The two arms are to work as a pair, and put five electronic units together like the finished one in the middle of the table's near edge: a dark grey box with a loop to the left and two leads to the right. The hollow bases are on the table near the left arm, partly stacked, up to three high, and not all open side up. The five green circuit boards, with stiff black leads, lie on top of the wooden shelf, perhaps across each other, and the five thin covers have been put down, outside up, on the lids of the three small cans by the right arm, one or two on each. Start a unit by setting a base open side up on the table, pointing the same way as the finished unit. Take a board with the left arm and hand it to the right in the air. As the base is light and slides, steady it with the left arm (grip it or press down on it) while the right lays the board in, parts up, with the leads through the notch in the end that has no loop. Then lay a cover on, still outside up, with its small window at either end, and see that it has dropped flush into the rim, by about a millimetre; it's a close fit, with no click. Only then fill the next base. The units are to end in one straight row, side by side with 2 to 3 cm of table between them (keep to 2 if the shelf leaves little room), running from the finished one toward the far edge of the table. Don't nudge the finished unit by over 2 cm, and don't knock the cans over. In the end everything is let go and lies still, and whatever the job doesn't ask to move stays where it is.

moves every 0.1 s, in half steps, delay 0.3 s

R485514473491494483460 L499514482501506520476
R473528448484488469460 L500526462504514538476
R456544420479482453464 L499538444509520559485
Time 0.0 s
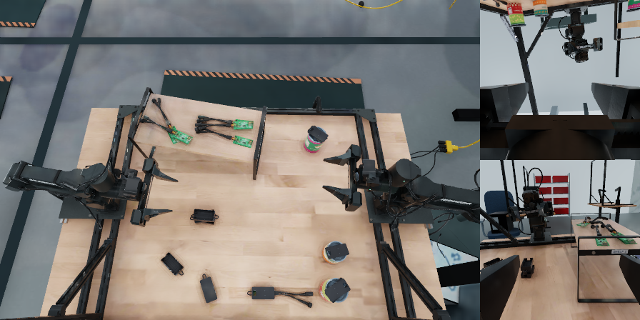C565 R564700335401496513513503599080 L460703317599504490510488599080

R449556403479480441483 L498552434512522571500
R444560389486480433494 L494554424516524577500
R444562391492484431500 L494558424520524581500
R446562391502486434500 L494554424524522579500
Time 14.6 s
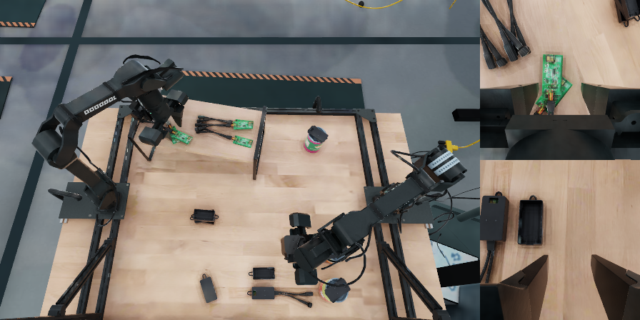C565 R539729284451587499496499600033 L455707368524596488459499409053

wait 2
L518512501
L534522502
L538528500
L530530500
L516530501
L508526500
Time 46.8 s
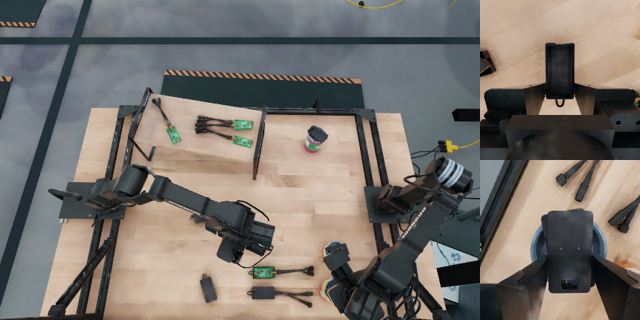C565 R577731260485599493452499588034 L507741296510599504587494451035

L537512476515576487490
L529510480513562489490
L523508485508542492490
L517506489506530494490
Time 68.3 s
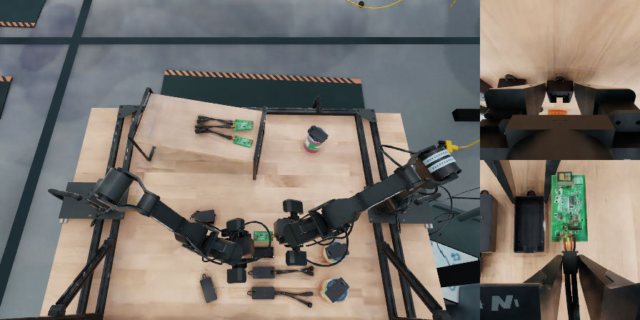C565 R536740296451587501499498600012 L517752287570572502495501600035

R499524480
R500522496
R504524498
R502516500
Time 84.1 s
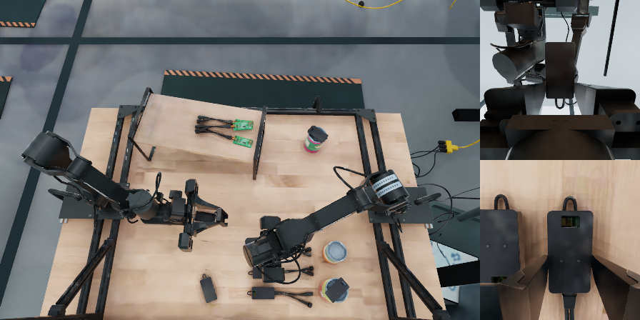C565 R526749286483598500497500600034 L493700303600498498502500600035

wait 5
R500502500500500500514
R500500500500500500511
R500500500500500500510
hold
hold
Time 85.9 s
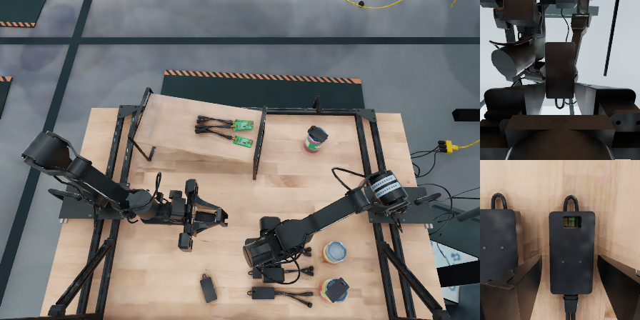C565 R526751286483599500497499600044 L493700303600498498502500600035

hold
R500500500500500500486
R500500500500500500486
R498500500500500500491
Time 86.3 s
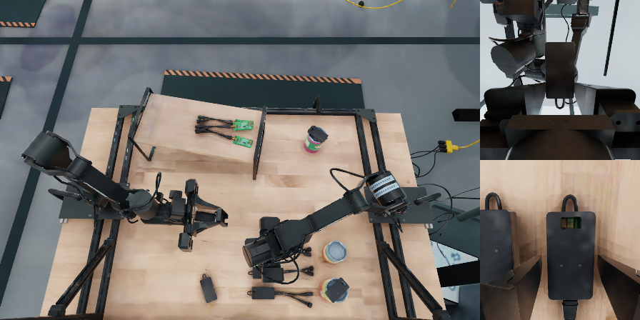C565 R526752286483599500497499600044 L493700303600498498502500600035

R500500500500500500495
R500498500500500500509
R500500500500500500509
R500498498498500500507
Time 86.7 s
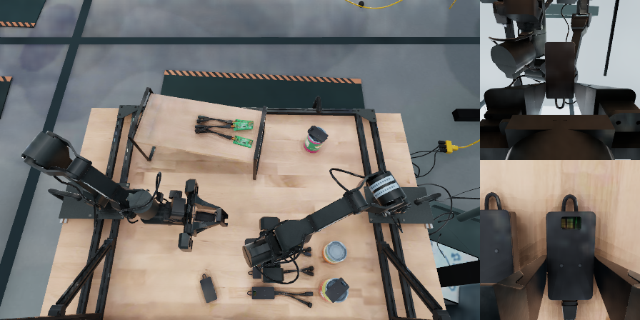C565 R526752286483599500497499600035 L493700303600498498502500600035

hold
hold
hold
hold
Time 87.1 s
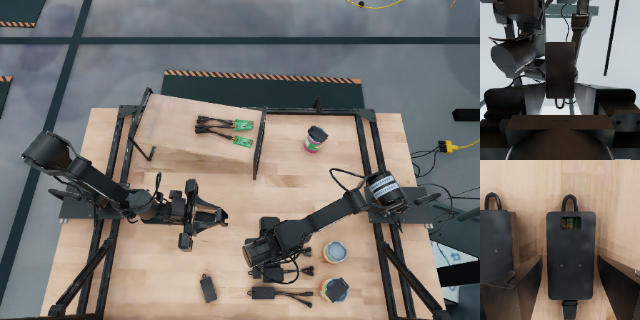C565 R526752286483599500497500600043 L493700303600498498502500600035

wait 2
R486484499
R476466499
R450470497500500502478
R434490498500500500478
R446502499500500500486
R468508498
R488516499
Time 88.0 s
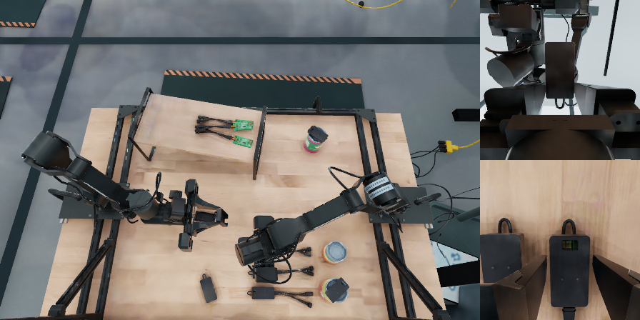C565 R521747286483599500497500600036 L493700303600498498502500600035

R496520500
R502512500
R506506498
R506502500
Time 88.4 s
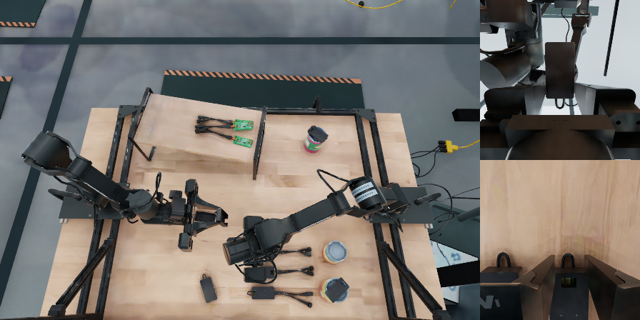C565 R513749286483599500498500600022 L493700303600498498502500600035

R506500500
R506502500
R506500500
R504500500
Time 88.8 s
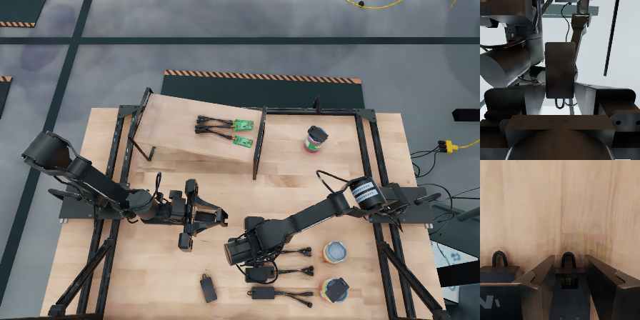C565 R514751286483599500498500600022 L493700303600498498502500600035

hold
R498498500
R494496500
R494486500500500500522
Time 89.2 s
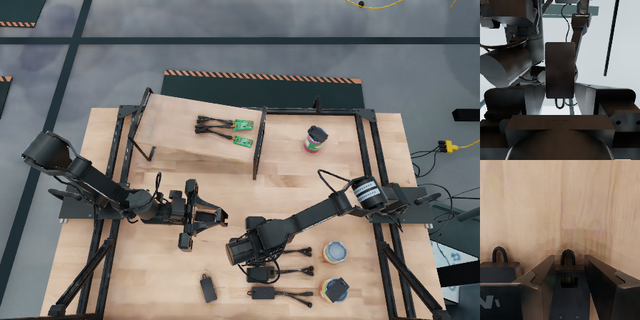C565 R515751286483599500497500600022 L493700303600498498502500600035

R498480500500500500522
R520490501500500500514
R538498500
R530512500
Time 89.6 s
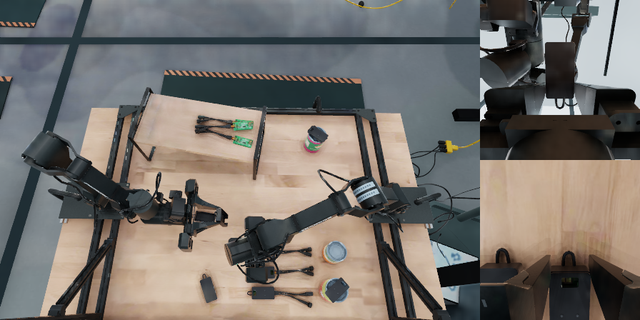C565 R515749286483599500497500600035 L493700303600498498502500600035

R510520501
R498518500
R498516502
R500510500
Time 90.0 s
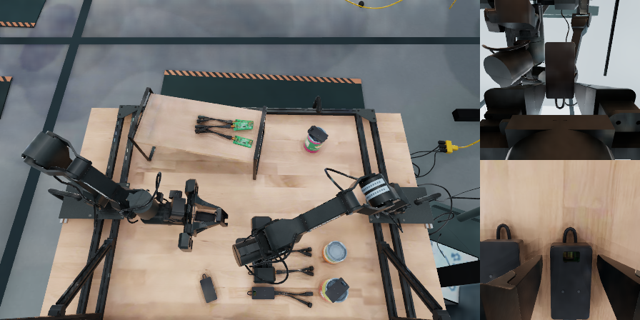C565 R520749286483599500497500600043 L493700303600498498502500600035

R502504500
hold
hold
R500500500500500500487
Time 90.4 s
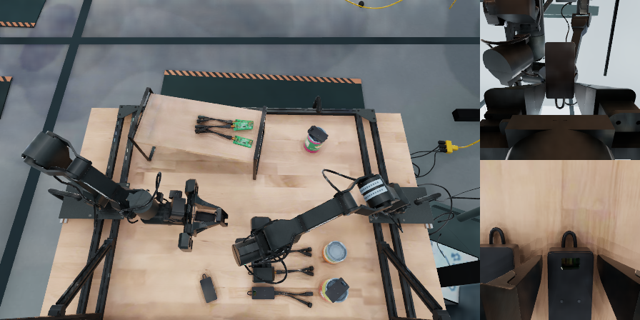C565 R519752286483599500497500600043 L493700303600498498502500600035

R500502500500500500487
R500500500500500500491
R498500500500500500495
R500500500500500500509
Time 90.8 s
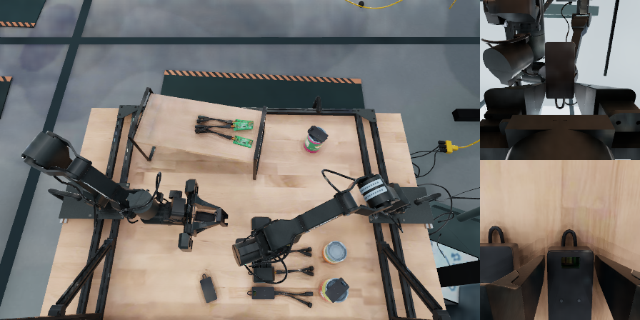C565 R520752286483599500497500600037 L493700303600498498502500600035

R498500500500500500509
R498500500500500500507
hold
R526500499
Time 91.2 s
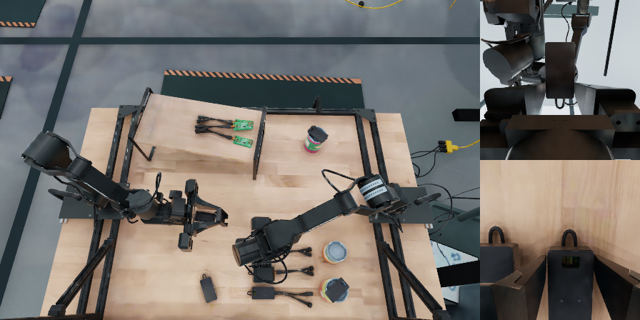C565 R520752286483599500497500600039 L493700303600498498502500600035

R550502501
R536502502
R510500503
hold
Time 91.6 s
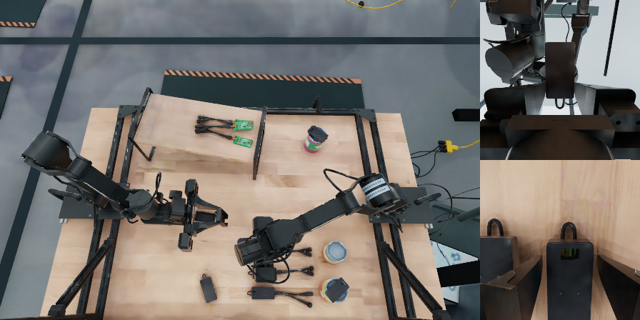C565 R521752286484599500497500600043 L493700303600498498502500600035

hold
hold
hold
R498474502500500502500
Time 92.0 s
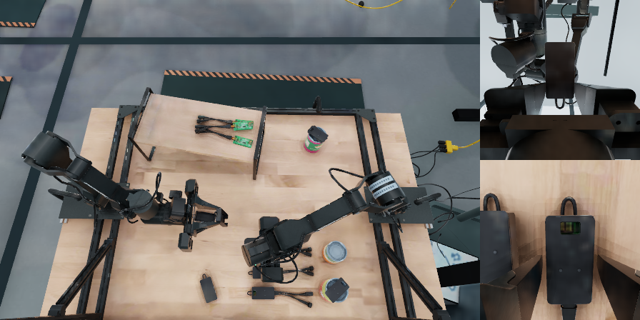C565 R526752286484599500497500600043 L493700303600498498502500600035

R498450500500500506500
R479426515496496536515
R467416526493492564515
R456414534494494582510
R456416534495498586500
R460420536497502586500
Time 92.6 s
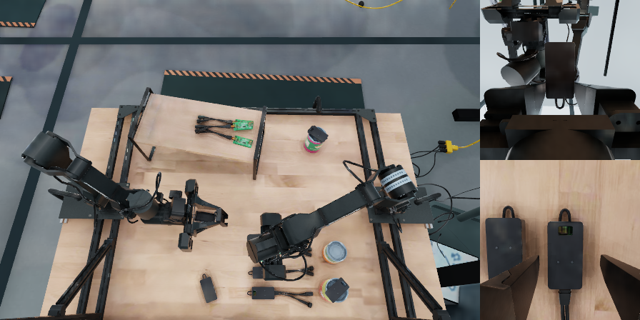C565 R524741288469595497495501600052 L493700303600498498502500600035

R460416538497504588500
R462420536499508584500
R462418538498512580500
R460436530499514564500
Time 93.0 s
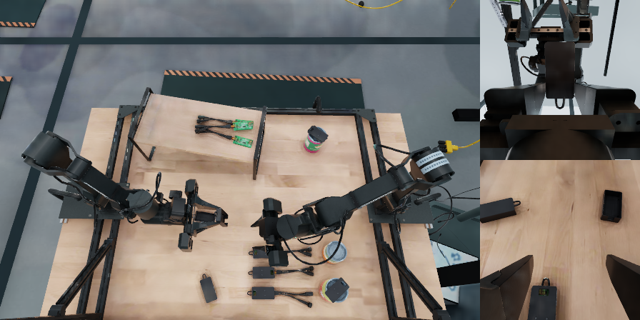C565 R514725294421561493493501600058 L493700303600498498502500600035

R459454526499512550500
R447472517500508528500
R440486507499502514500
R446494501
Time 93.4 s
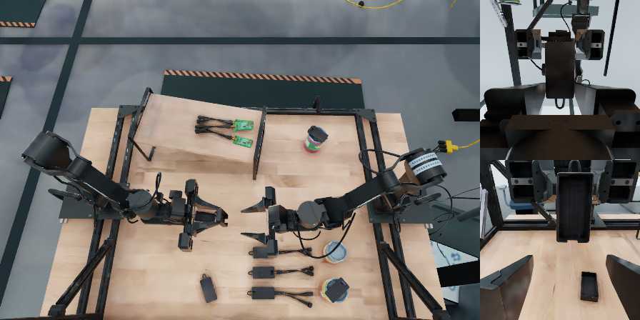C565 R505710301401514500500501600058 L493700303600498498502500600035

R460502502
R480500499500500500460
R494504500500500500460
R500504498500500500460
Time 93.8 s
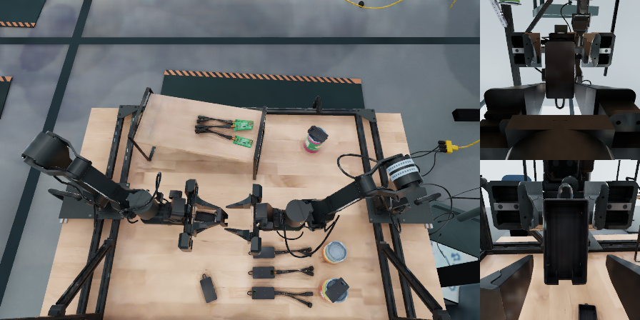C565 R494708303400504502502501600058 L493700303600498498502500600035

R500502500500500500466
R500500502500500500466
R500500502500500500466
R500504502
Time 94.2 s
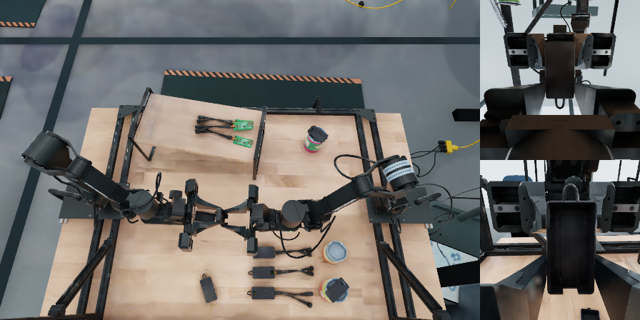C565 R493708302400504502502501600035 L493700303600498499501500600035

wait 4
L500500500500500500520
L500500500500500500520
L500500500500500500518
hold
hold
hold
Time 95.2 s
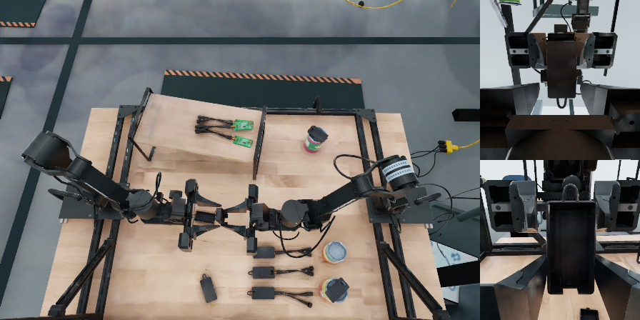C565 R492708302400504502502501600035 L493700303600498498502500600051

hold
R528504500500500496490 L472500500
R554510497500498492490 L444504501
R570546496504494460490 L444510531471494512509
R570580496506490428490 L461510562443488525509
R570600496505490410490 L490510580422482534505
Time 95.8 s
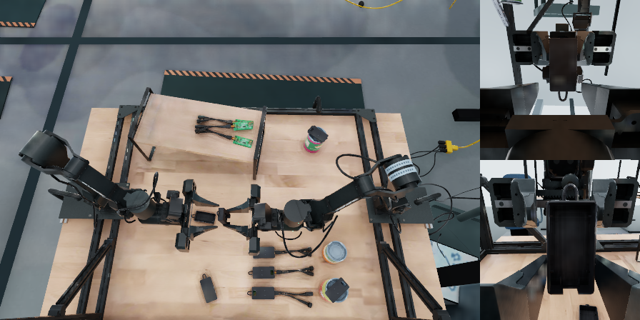C565 R494708302400504502502501600035 L492699302600497498502500600054

R568604496505490406490 L512512579420478536500
R566594496503496408490 L522502579416470530500
R568596498501500408490 L520506577416466528500
R560584499500504420490 L518508573419462526500
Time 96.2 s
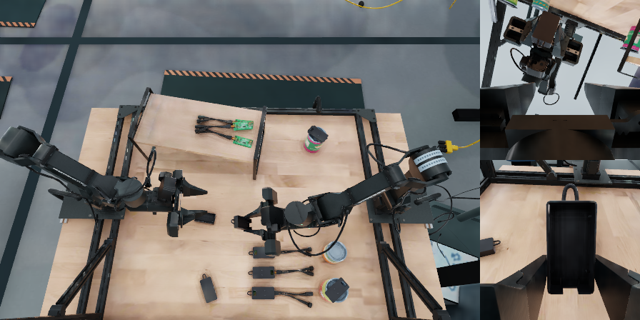C565 R509722302410544498496498600035 L483702312599513504492532595062

R554574497500504430490 L518504571421458524500
R538552498501504448490 L518506567423452524500
R530538500500504460490 L518508569423448522500
R514520501501502480490 L517506565425446518500
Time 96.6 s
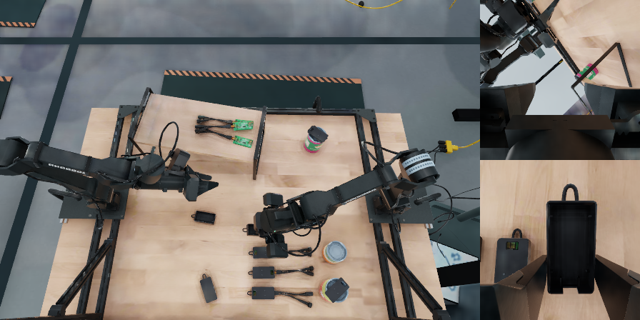C565 R523741301458591498495500600035 L488703330591540513459576551062

R504508500500500492490 L515506565427444516500
L515506561429440516500
L515508561431438516500
L515506559433434514500
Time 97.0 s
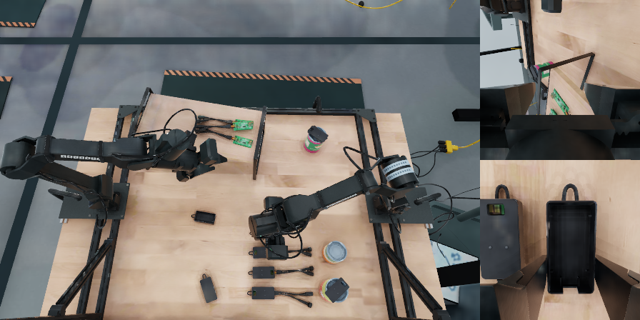C565 R529748301480598500497500600035 L491704343577561518440579489062

L515506561435432513500
L513504559437430513500
L513504557439430513500
L511502549447434511500
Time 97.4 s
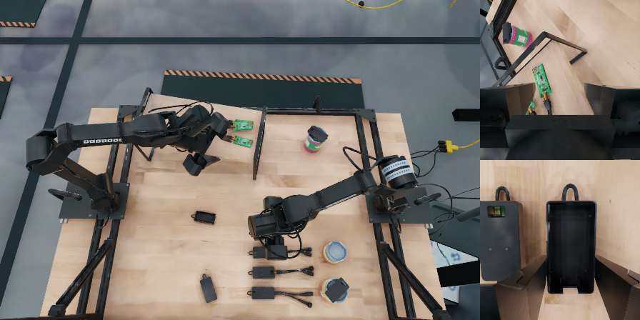C565 R528748301480598500497500600035 L494705355562577517452554431062

L512502545453440510500
L510502539462448508500
L508502534466454508500
L503502518480474505500
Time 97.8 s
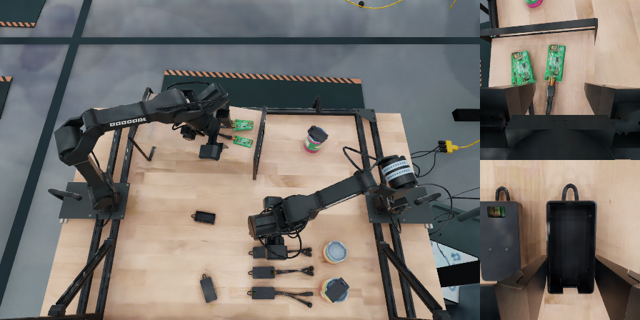C565 R528748301480598500497500600035 L497706366548587510490518402062

L500500504492490502500
L500502500
hold
hold
